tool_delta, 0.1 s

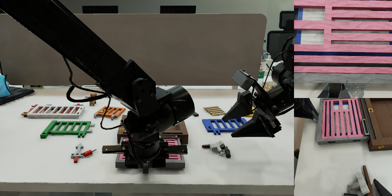R 198 248 529, -82 57 6, 8 1 100, 90. L -3 322 475, 0 85 52, 100 0 -1, 13. Camera 343, 0 32 95, 100 0 0

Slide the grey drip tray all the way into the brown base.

R500500500 L506500504500501500487
